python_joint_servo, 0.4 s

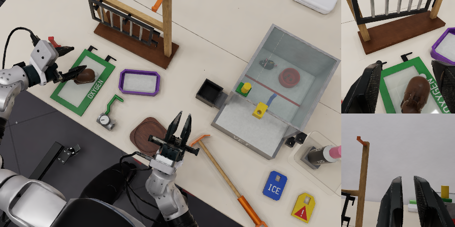R joints -21 -7 52 -4 -18 -15 -52, 286 17 200, 79 14 60, 13 -99 6, 15. L joints 8 68 16 13 -53 13 -44, 298 342 94, 84 -34 -42, -37 -93 0, 57. Camera 145 -36 849, 20 12 -97, 52 -85 0
right.servo_j([-0.363, -0.114, 0.907, -0.073, -0.310, -0.269, -0.901])
right.gripper.move(0.015)
left.servo_j([0.140, 1.191, 0.288, 0.231, -0.918, 0.234, -0.762])
left.gripper.move(0.057)

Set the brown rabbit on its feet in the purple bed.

left.servo_j([0.207, 1.239, 0.316, 0.443, -0.855, 0.059, -1.118])
left.gripper.move(0.058)
